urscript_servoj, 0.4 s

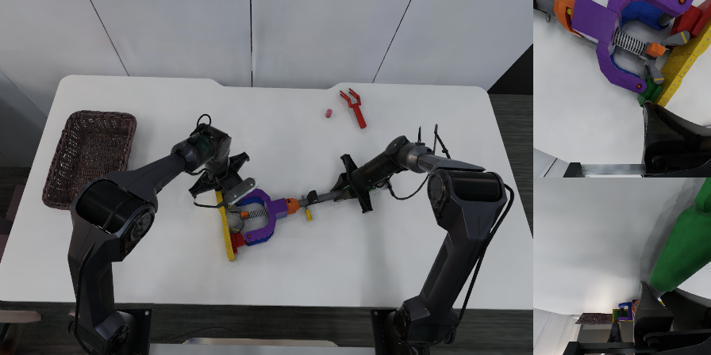R joints -3 124 -68 37 53 45, 337 -209 21, -12 52 -84, -97 -26 -2, 21. L joints -30 119 -81 -1 55 112, 337 102 77, -1 -3 -100, -62 79 -1, 9. Camera -9 15 903, 41 -3 -91, -1 -100 3
servoj([-0.0483, 2.1643, -1.1896, 0.6390, 0.9281, 0.7881]) # right
rq_move(202) # right
servoj([-0.5323, 2.0810, -1.4121, -0.0174, 0.9685, 1.9584]) # left
rq_move(233) # left

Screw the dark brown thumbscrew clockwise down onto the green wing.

rq_move(255) # right
servoj([-0.5332, 2.0867, -1.4091, -0.0098, 0.9707, 1.9679]) # left
rq_move(243) # left
